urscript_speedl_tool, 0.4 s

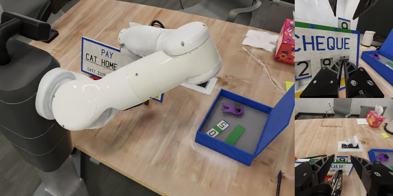R 43 760 899, 31 73 60, 88 0 -47, 46. L 23 875 877, 76 20 62, 65 -11 -76, 0. Camera 1009, 0 74 67, 100 0 0

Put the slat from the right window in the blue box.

speedl(in_tool([0.000, 0.000, 0.023, 0.00, 0.00, 0.00]), a=5) # right
rq_move(110) # right
speedl(in_tool([0.011, 0.001, 0.001, 0.00, 0.00, 0.00]), a=5) # left
rq_move(255) # left
